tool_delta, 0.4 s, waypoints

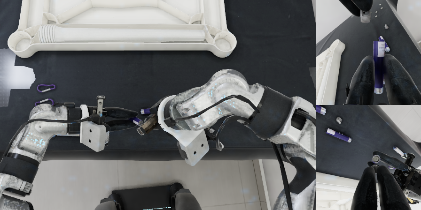R 3 558 119, -40 91 8, -69 -24 -68, 3. L -40 606 133, 93 35 10, -11 56 -82, 11. Camera 719, 3 96 26, 100 -3 0

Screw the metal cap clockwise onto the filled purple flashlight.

R501499503501500501497 L500500500500500500489
